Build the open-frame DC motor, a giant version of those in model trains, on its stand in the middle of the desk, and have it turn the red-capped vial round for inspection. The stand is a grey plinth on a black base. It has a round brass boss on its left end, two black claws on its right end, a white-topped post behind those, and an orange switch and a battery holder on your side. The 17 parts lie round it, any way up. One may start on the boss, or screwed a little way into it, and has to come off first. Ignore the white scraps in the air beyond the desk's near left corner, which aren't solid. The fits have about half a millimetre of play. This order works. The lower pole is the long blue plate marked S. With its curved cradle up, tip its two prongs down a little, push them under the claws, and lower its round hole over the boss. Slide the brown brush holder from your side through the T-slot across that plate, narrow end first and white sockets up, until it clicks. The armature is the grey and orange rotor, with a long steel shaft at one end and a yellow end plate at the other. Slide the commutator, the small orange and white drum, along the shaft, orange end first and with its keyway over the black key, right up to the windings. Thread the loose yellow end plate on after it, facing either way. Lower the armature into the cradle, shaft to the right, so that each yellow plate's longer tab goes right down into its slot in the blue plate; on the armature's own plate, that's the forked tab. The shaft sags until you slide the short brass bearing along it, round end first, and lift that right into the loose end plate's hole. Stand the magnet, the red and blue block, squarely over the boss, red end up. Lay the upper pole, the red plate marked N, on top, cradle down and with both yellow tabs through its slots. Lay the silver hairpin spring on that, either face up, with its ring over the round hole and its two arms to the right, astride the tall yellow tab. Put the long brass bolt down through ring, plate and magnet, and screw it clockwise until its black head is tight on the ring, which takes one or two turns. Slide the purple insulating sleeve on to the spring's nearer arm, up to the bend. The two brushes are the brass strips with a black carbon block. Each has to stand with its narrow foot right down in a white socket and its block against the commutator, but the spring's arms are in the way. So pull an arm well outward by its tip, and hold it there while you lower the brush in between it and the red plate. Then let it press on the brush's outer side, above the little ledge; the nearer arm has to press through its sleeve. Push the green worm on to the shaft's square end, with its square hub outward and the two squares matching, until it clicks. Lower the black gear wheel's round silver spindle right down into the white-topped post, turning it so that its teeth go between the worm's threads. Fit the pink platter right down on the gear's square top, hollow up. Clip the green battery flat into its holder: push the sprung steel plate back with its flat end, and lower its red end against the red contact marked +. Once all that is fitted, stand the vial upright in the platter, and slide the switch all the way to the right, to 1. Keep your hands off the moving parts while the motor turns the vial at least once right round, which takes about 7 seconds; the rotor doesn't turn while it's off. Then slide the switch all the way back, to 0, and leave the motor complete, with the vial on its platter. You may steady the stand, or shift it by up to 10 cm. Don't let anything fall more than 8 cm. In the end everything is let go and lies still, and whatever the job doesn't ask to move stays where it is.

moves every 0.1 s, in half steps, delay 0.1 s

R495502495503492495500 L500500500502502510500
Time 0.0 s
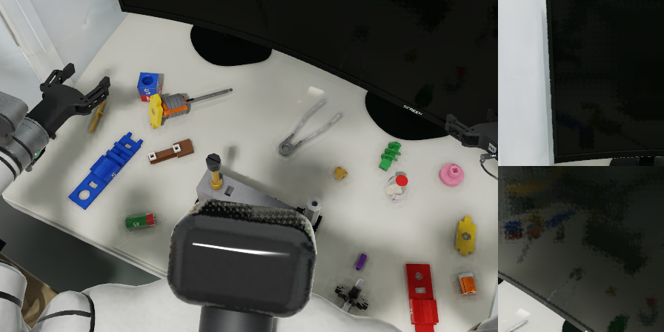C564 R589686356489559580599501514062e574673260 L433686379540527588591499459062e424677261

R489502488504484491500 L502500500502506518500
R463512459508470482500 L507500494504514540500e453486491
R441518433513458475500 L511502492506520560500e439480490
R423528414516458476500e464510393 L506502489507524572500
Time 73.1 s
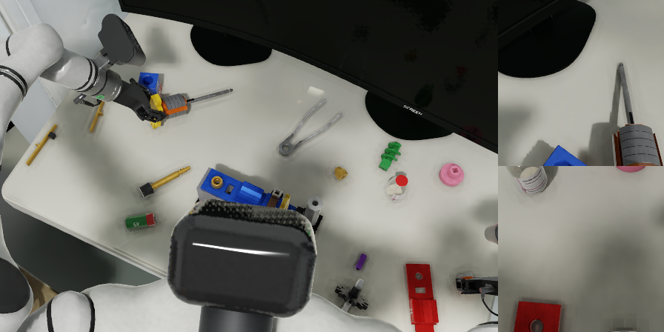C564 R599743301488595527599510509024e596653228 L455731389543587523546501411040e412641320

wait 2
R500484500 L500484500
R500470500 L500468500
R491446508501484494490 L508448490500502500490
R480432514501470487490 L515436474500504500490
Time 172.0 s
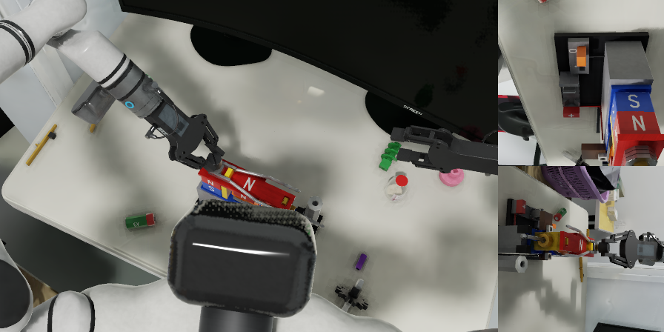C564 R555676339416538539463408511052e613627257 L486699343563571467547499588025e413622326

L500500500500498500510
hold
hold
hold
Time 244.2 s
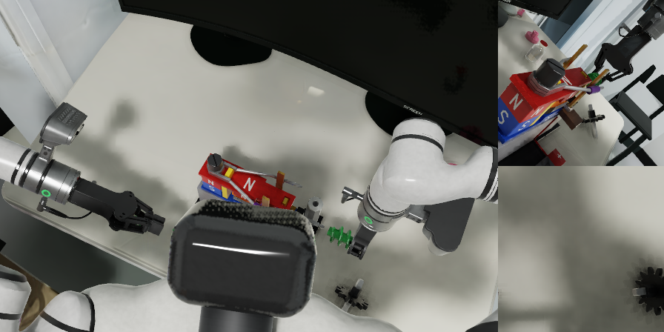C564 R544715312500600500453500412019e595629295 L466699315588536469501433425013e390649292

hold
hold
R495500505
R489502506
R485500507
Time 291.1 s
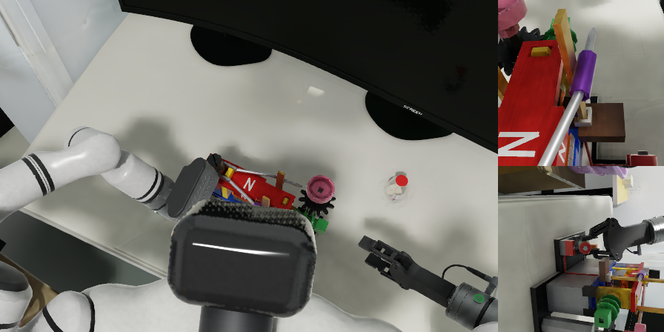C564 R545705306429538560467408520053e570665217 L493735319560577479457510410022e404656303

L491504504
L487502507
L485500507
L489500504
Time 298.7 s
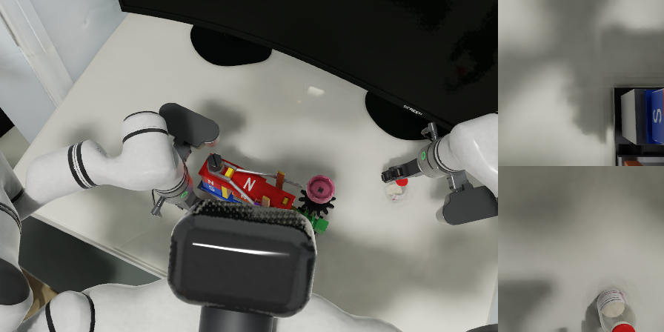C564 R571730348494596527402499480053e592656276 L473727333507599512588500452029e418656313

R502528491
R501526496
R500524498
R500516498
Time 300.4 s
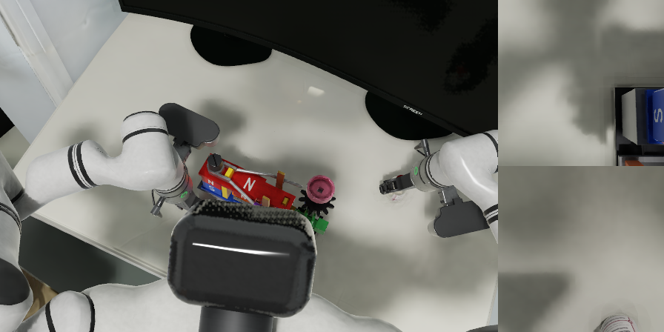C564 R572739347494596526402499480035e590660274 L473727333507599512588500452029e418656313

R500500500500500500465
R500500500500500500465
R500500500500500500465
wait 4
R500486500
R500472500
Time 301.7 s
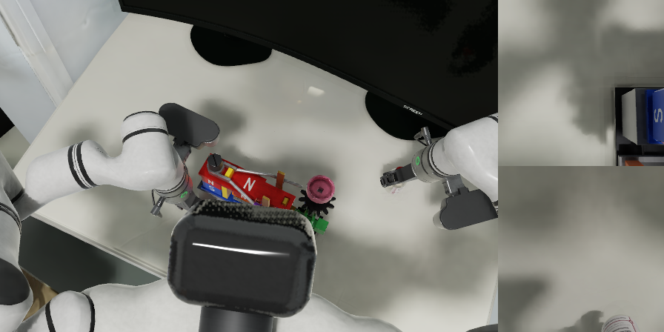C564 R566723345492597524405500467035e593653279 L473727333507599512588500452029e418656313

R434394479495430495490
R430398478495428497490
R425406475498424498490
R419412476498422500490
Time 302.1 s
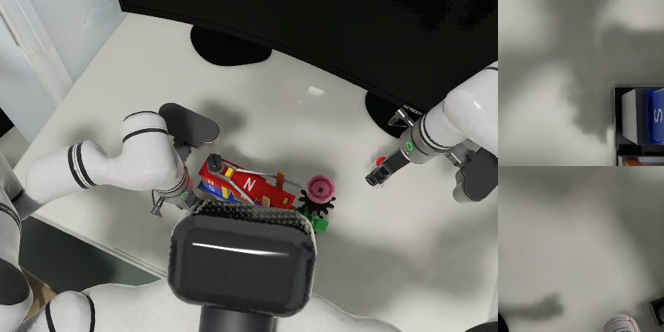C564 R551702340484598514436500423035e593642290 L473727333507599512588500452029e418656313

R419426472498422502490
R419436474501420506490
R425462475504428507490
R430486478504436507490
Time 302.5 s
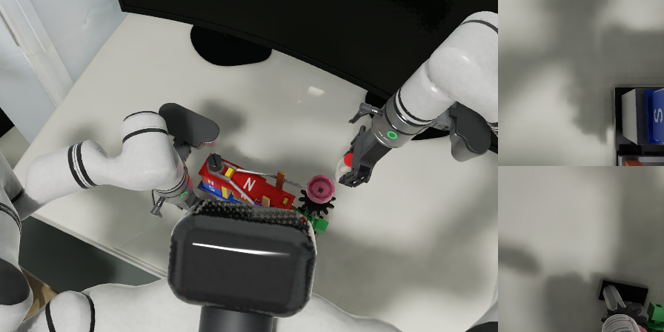C564 R535690335476597503488500401035e588635299 L473727333507599512588500452029e418656313

R454512483501464504490
R476524491498492502490
R493518495
R498506498
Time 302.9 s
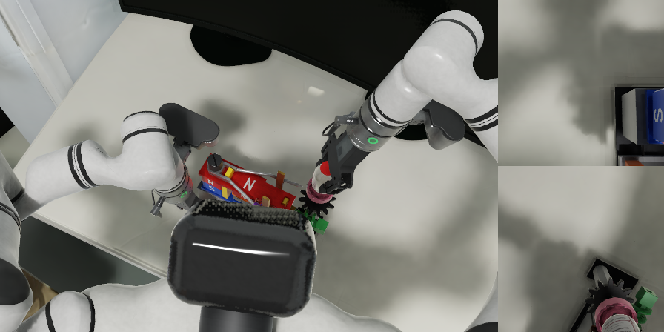C564 R528693332474597499503500400035e585635301 L473727333507599512588500452029e418656313

hold
hold
R500510500
R500516500
R500512500
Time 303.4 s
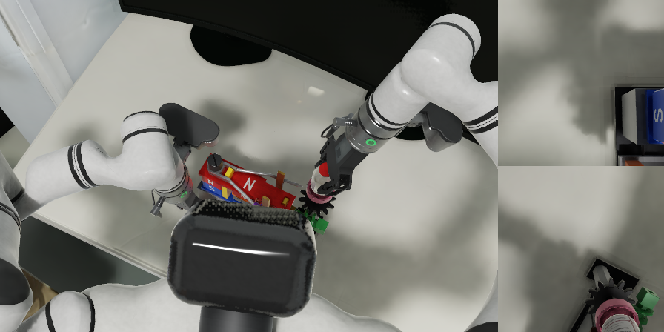C564 R528695332474597499503500400035e585636301 L473727333507599512588500452029e418656313

R500508500
R500510500
R500512498
R500510498
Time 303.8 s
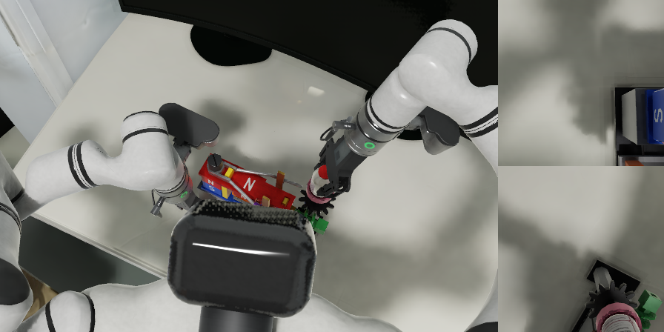C564 R528697332474597499503500400035e585638300 L473727333507599512588500452029e418656313

R500510500
R500510500
R500506500
hold
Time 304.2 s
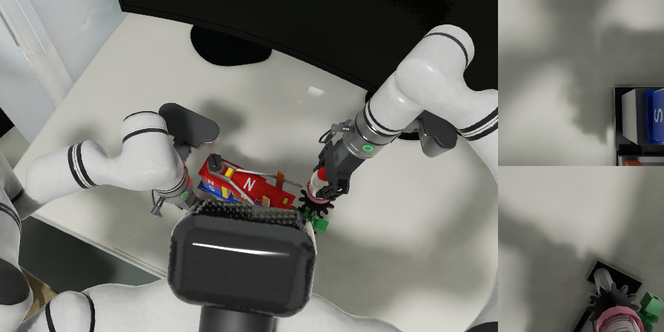C564 R528698332474596499503500400035e585639300 L473727333507599512588500452029e418656313

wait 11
R502502500500500500514
R502502500500500500512
R502502498500500500510
hold
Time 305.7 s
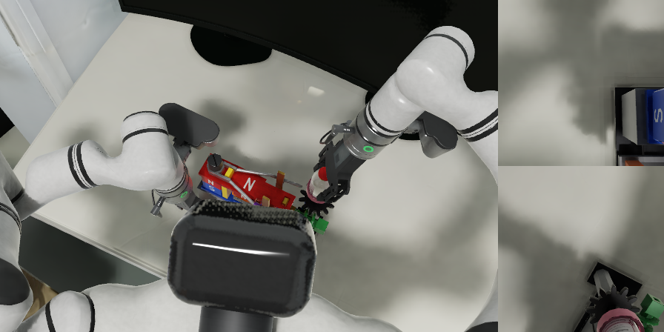C564 R529699332474597499503500400046e585639300 L473727333507599512588500452029e418656313

hold
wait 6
R504484501
R508470500
R526442497502502502500
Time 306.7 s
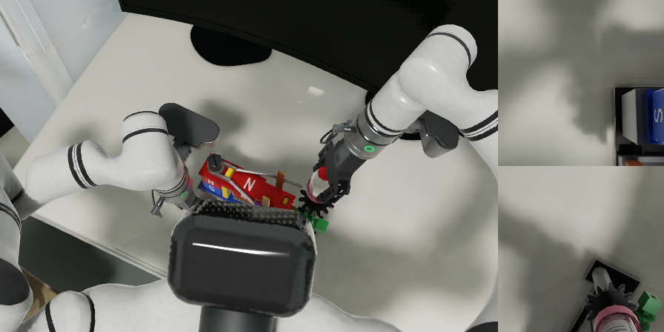C564 R529696332473596499503500400046e586637299 L473727333507599512588500452029e418656313

R539420490503502504500
R551430479507508513500
R553448469509512523500
R559464461507516525500e581508399
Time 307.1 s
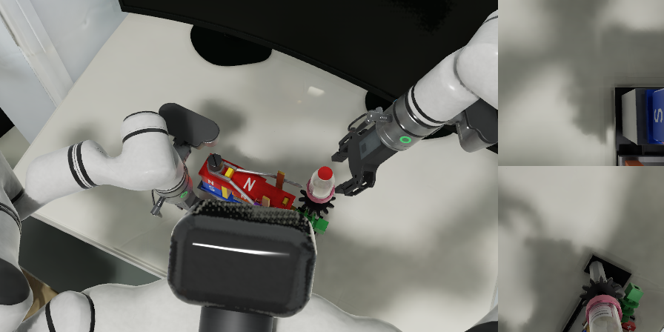C564 R536681328463593505499504400046e595634292 L473727333507599512588500452029e418656313

R557468462508516527500e571510389
R557468462508516529500
R557472458508516529500
R555472458507516531500
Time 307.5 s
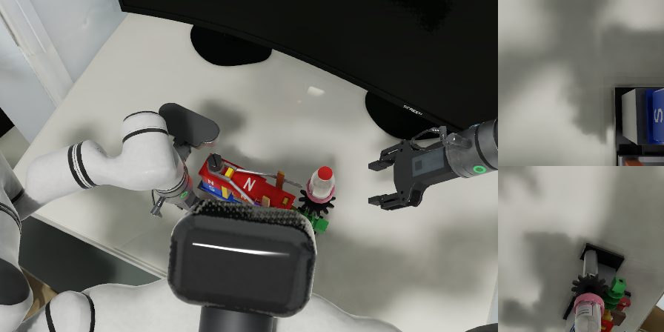C564 R547674320445582516487510401046e606638270 L473727333507599512588500452029e418656313

R552474456505514534500
R552474456505514534500
R550472455505514536500
R548472457506514538500
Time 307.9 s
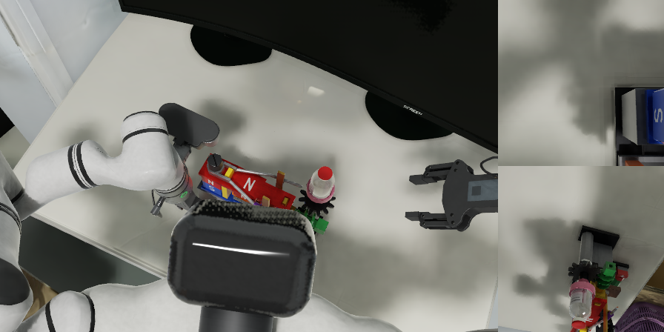C564 R558667312429565526476511404046e607644251 L473727333507599512588500452029e418656313

R548472457505514542500e489506427
R541474463505514542500e491500438
R538476468504514538500
R521484481504508528500
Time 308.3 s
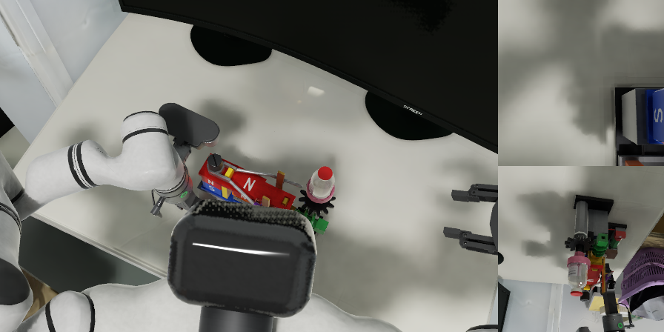C564 R567662305416541535464507407046e605646239 L473727333507599512588500452029e418656313

R509492492502504520500
R502496498502502510500e502492489
Re504488489
hold
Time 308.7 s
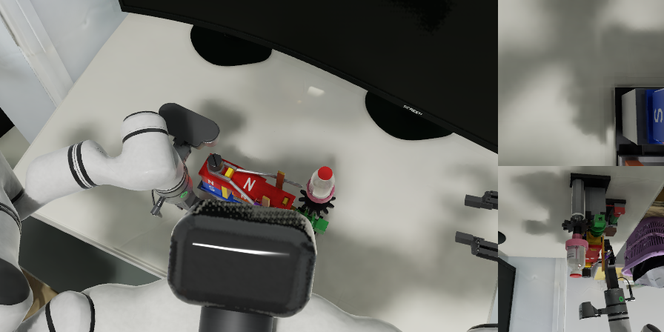C564 R568660304414533538461504408046e604646237 L473727333507599512588500452029e418656313

hold
hold
L500516502
L503528504
L502530502
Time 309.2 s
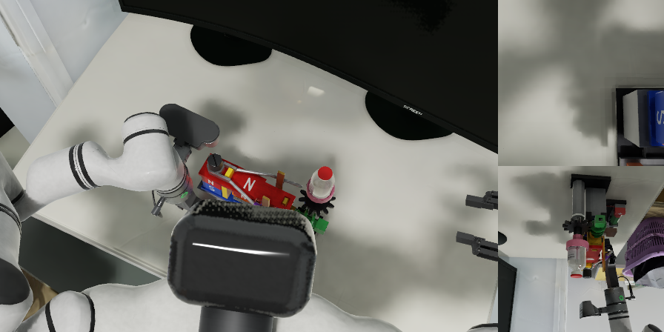C564 R568660304414533538461504408046e604646236 L473730334506599512588500452029e418657312

L504524501
L502516502
L502512502
L502514502
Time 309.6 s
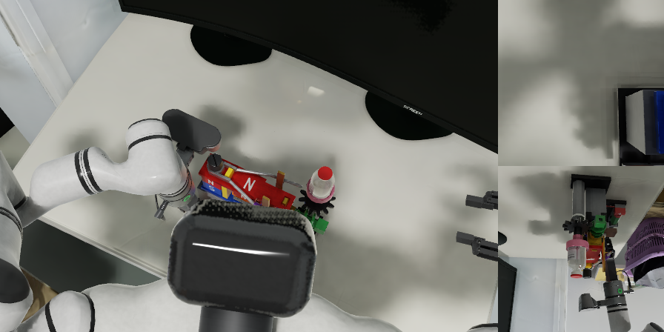C564 R568661304414534538461505408046e604646236 L474734334507599512588500452029e418658311

L502512500
L502512500
L500514500
L500512500
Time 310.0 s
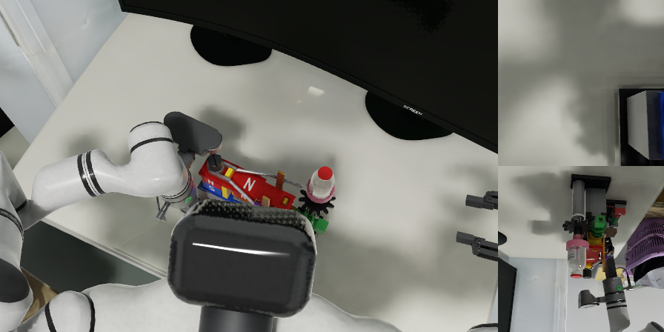C564 R568661304414534538461505408046e604646236 L474736334507599512588500452029e419659310

L502506500
hold
hold
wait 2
L500502500500500498471
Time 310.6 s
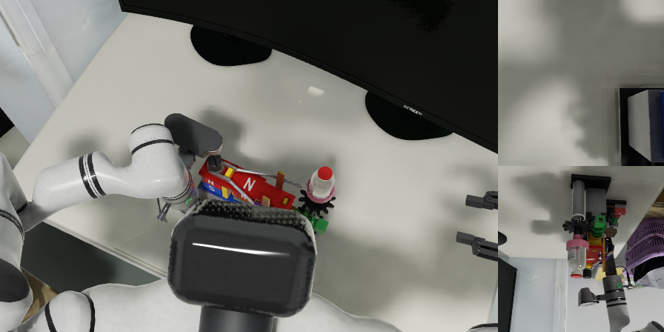C564 R568661304414534538461505408046e604646236 L474737334507599512588500452029e419659310

L500500500500500498471
L498500500500498500483
L498500500500498500484
L498500500500500500484
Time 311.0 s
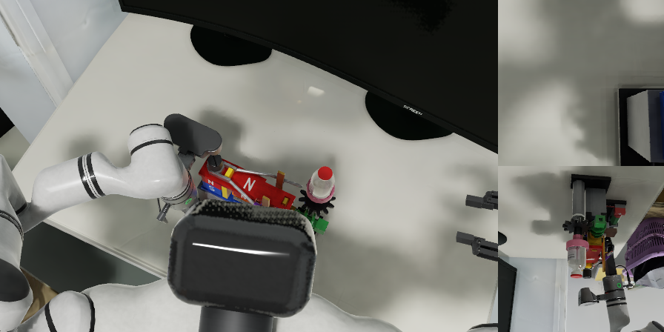C564 R568661304414534538461505408046e604646236 L474737334507599512588499452016e419659310

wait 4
L509500496
L516500490
L516500490
L516500490
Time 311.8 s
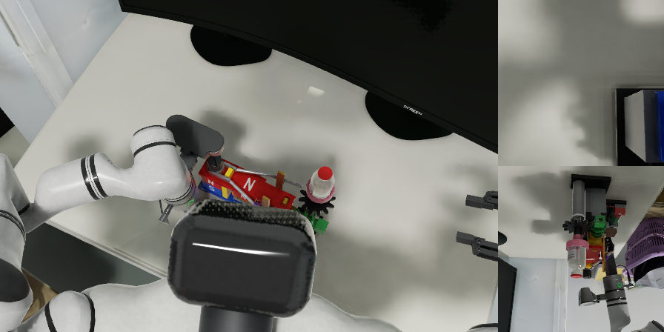C564 R568661304414534538461505408046e604646236 L475737334507599512588500453016e420660310

L518500490
L520500490
L520500490
L520500490
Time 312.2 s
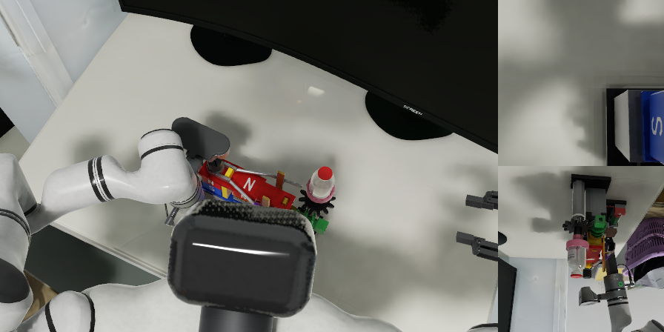C564 R568661304414534538461505408046e604646236 L478737332507599512588500453016e422660310

L520500490
L516500490
L511500494
L507500496
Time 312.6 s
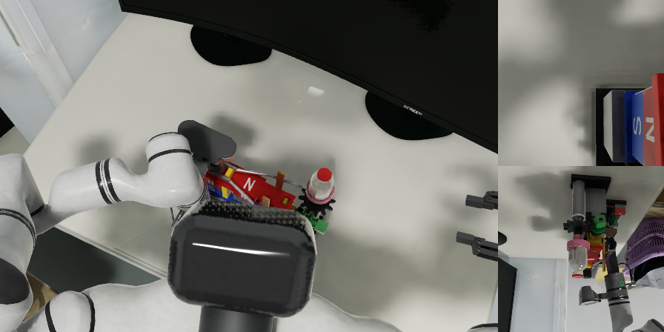C564 R568661304414534538461505408046e604646236 L480737331507599512588500453016e424661310

L505500497
L505500497
L505500497
L505500497
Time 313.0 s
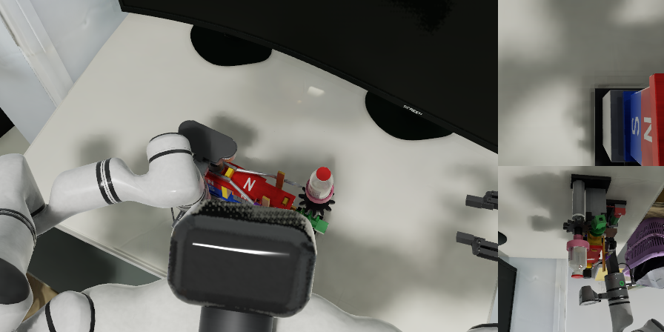C564 R568661304414534538461505408046e604646236 L480737331507599512588500453016e424661310

L504500497
hold
hold
hold
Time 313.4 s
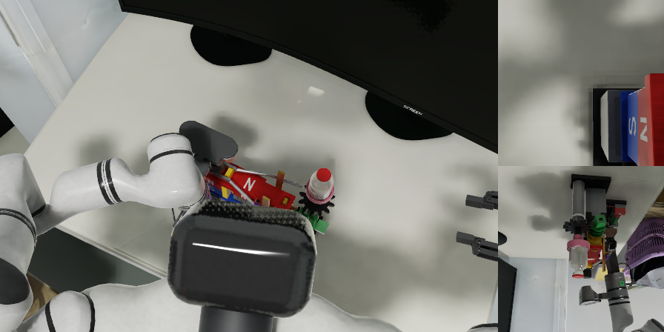C564 R568661304414534538461505408046e604646236 L480737331507599512588500452016e424661310

hold
hold
L502500500500500500514
L502500500500500500508
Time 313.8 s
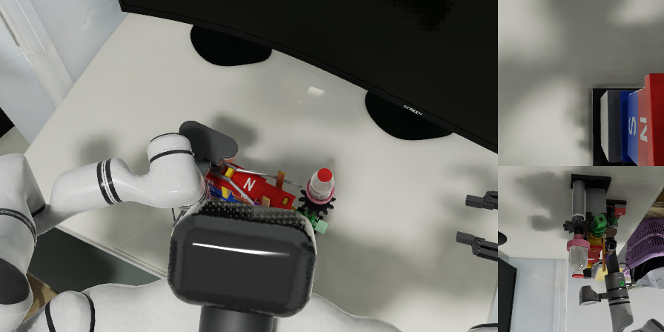C564 R568661304414534538461505408046e604646236 L480737331507599512588500452017e424661310

L502500500500500500506
hold
hold
hold
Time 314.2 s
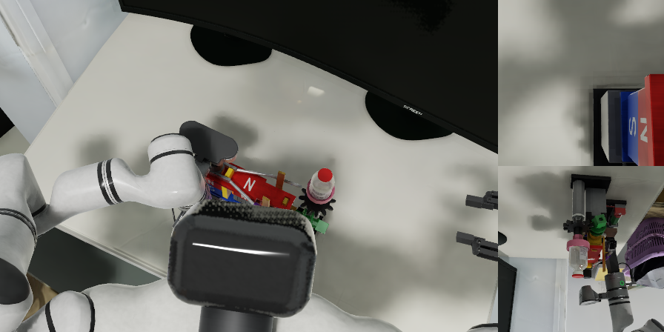C564 R568661304414534538461505408046e604646236 L480737331507599512588500452023e424661310

hold
hold
hold
hold
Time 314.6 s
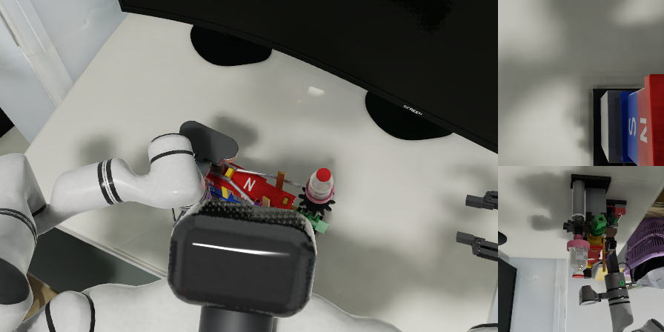C564 R568661304414534538461505408046e604646236 L480737331507599512588500452022e424661310

hold
hold
hold
hold
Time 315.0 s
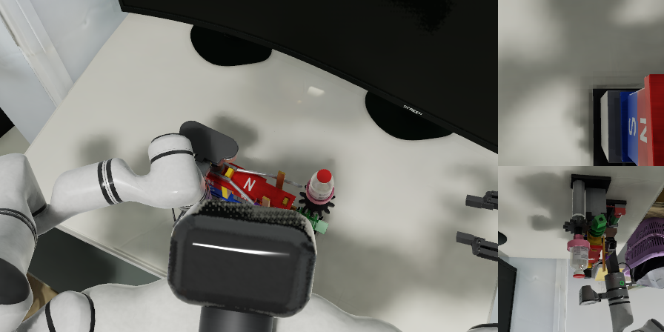C564 R568661304414534538461505408046e604646236 L480737331507599512588500452022e424661310

hold
hold
hold
hold
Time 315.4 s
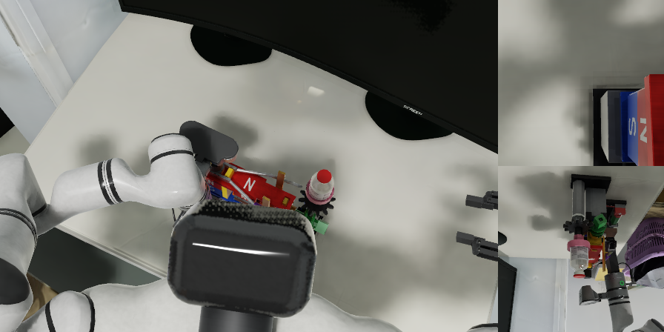C564 R568661304414534538461505408046e604646236 L480737331507599512588500452022e424661310

hold
hold
hold
hold
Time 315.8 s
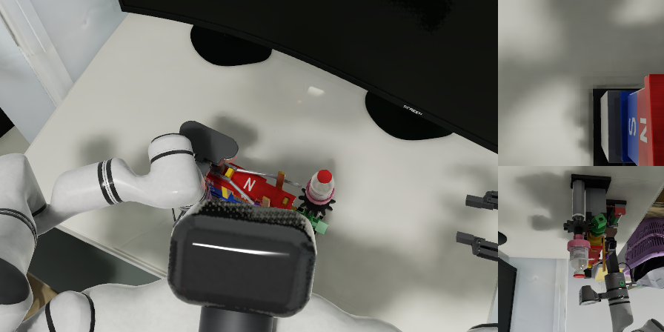C564 R568661304414534538461505408046e604646236 L480737331507599512588500452022e424661310

hold
hold
hold
hold
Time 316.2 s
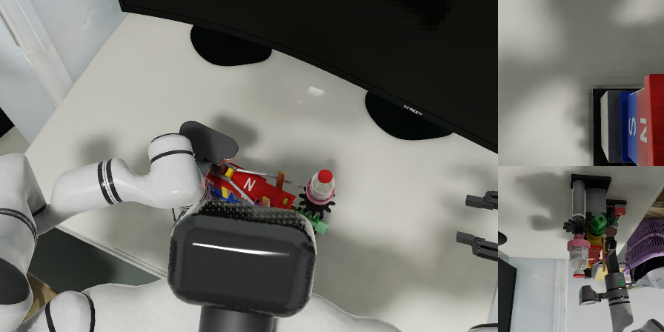C564 R568661304414534538461505408046e604646236 L480737331507599512588500452022e424661310

hold
hold
hold
hold
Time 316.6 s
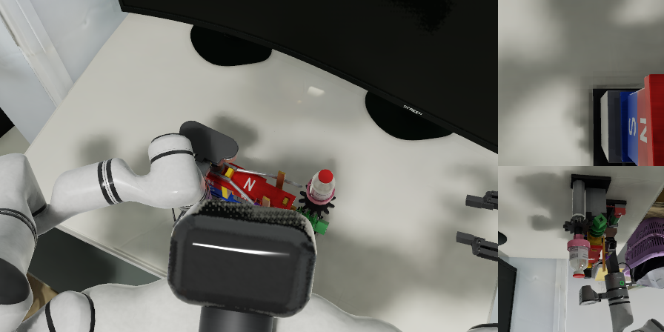C564 R568661304414534538461505408046e604646236 L480737331507599512588500452022e424661310

hold
hold
hold
hold
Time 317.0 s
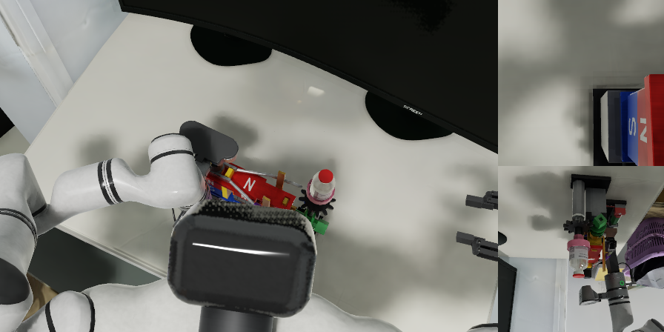C564 R568661304414534538461505408046e604646236 L480737331507599512588500452022e424661310

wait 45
L491500504
L480500510
L472500514
L467500519
L468500521
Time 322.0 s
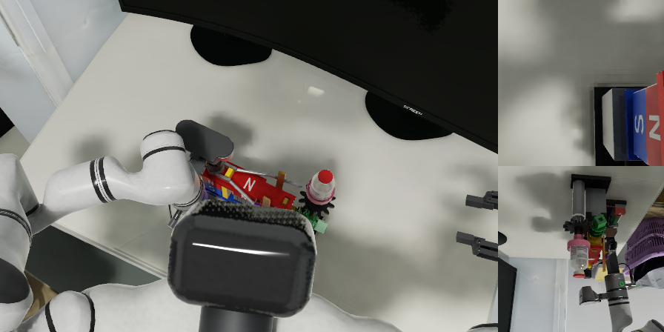C564 R568661304414534538461505408046e604646236 L479737331509599510587497451023e421660310

L472500520
L473500518
L471500518
L468500521
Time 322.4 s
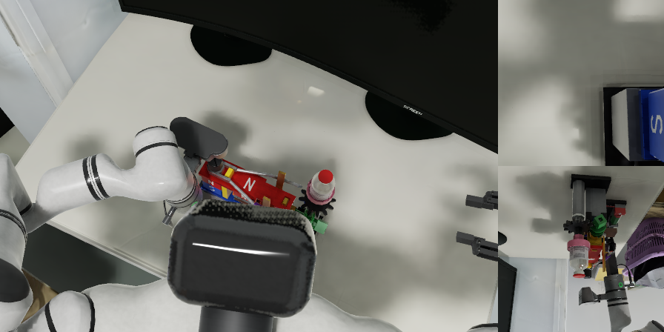C564 R568661304414534538461505408046e604646236 L477737332509599511587497451023e419659310

L470500521
L475500517
L479500515
L480500514
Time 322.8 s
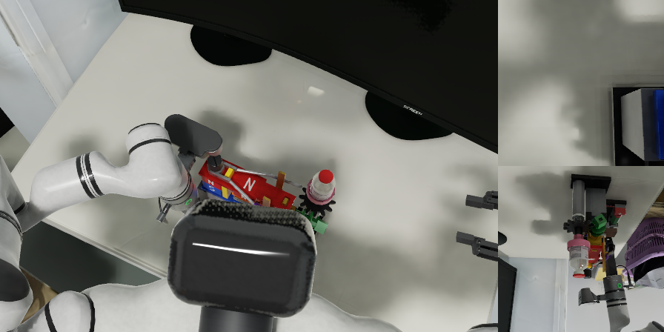C564 R568661304414534538461505408046e604646236 L475737333509599511587497451023e418659310

L480500514
L482502512
L482502512
L486500509
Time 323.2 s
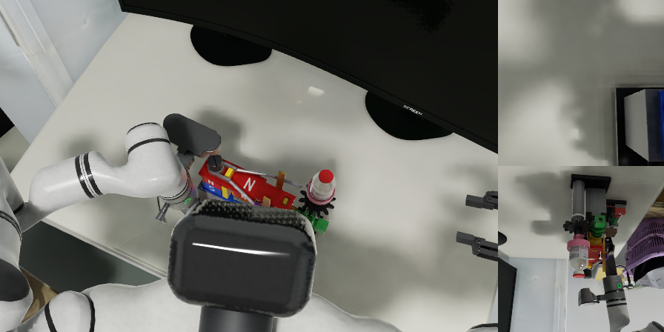C564 R568661304414534538461505408046e604646236 L474737334508599511588498452023e418659310

L491500506
L495500503
L495500503
L496500503
L496500503
L496500503
L496500503
L496500503
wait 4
L502488498
L507476492
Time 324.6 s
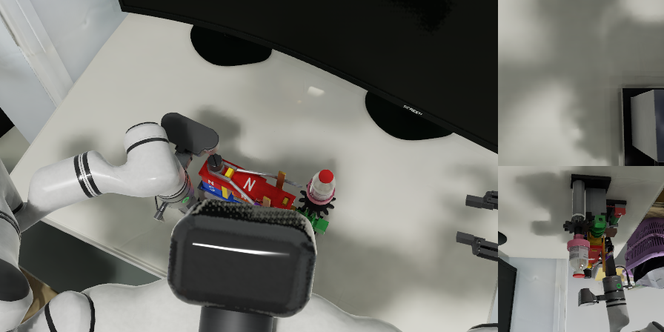C564 R568661304414534538461505408046e604646236 L473737334507599512588499453024e417658310

L506460491
L506452491
L507448486
L509448484
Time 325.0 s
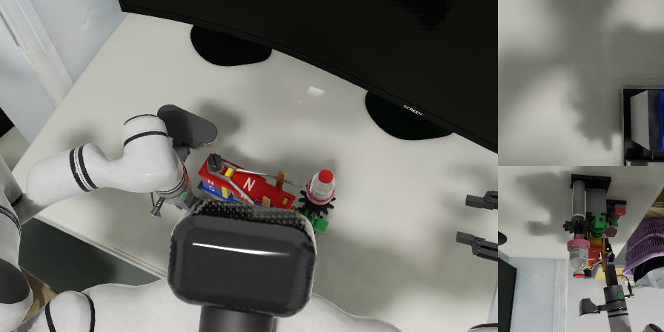C564 R568661304414534538461505408046e604646236 L472727334506599513589501453024e418656312

L510470488
L510490490
L510498490
L512498489
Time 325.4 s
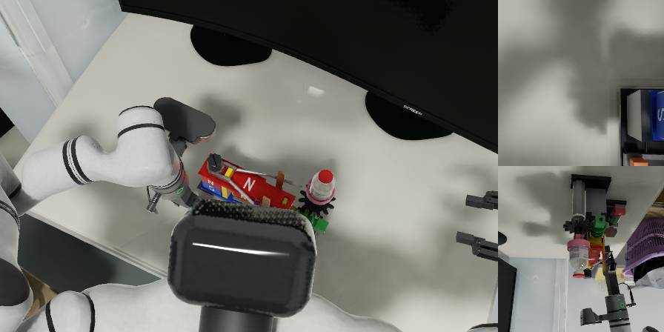C564 R568661304414534538461505408046e604646236 L472724334506599513588501453024e418655314

L512500489
L514500489
L511500494
L507500494
L504500497
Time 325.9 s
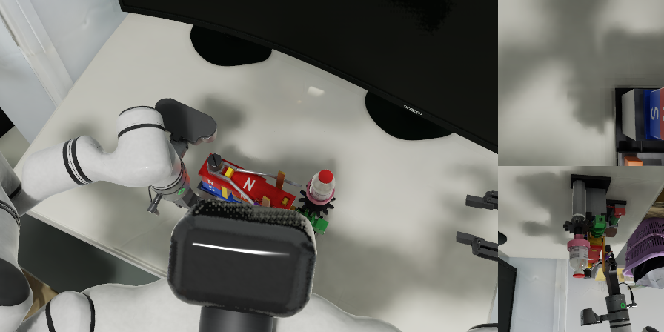C564 R568661304414534538461505408046e604646236 L473724333507599512588500453024e418655314

hold
hold
hold
hold
